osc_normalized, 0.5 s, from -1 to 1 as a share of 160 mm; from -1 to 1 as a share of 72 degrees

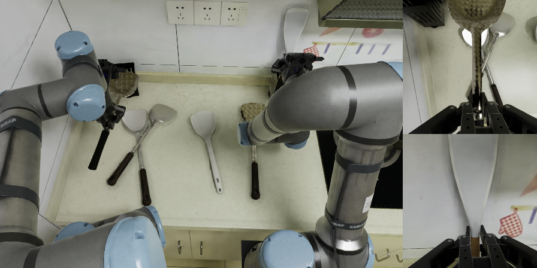R 662 -327 202, 96 0 -28, 0 -100 2, 22. L 352 239 212, 0 0 -100, -8 -100 0, 18. Camera -157 -55 994, 53 2 -85, 4 -100 0

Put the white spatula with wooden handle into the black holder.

[0.014, -0.008, -0.116, 0.006, 0.009, -0.001, 0.90, 0.000, 0.000, 0.000, 0.000, 0.000, 0.000, 0.99]
